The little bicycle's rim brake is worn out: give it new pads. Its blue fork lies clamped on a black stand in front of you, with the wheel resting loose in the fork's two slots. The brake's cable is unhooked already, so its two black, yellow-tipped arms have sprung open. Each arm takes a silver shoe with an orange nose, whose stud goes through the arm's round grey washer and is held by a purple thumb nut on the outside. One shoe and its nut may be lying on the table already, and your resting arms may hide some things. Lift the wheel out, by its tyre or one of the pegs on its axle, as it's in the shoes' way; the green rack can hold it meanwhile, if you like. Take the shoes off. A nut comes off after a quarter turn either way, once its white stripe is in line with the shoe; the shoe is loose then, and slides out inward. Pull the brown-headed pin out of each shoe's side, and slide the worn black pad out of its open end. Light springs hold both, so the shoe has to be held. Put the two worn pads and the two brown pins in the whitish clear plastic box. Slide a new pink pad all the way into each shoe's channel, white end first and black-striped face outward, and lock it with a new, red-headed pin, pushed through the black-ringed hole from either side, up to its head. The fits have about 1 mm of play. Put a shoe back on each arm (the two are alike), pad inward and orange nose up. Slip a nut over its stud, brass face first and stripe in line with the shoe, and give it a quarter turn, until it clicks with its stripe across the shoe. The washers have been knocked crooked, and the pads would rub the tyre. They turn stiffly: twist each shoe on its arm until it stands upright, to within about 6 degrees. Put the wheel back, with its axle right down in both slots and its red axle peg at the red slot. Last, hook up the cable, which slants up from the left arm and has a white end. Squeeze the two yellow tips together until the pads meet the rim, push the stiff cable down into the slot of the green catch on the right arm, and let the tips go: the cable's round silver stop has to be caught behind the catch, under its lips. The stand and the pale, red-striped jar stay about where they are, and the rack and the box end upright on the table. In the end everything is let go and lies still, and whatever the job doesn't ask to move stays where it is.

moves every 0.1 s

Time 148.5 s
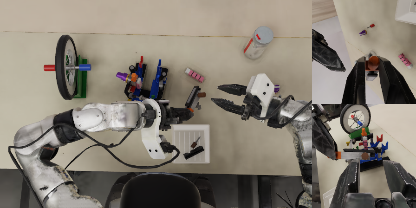C576 R533681306412533535541513590028e582673247 L520687297578560518438577514012e441670277

L500499506507500500490
L500500504
L500500503
L500500502
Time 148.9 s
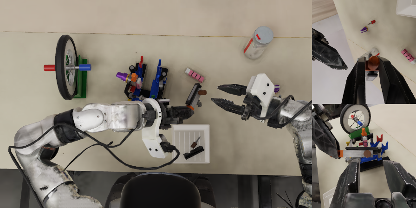C576 R533681306412533535541513590028e582673247 L520687298578558521438577518012e441670277

L499500502
L499500502
hold
hold
R494503501502497500500
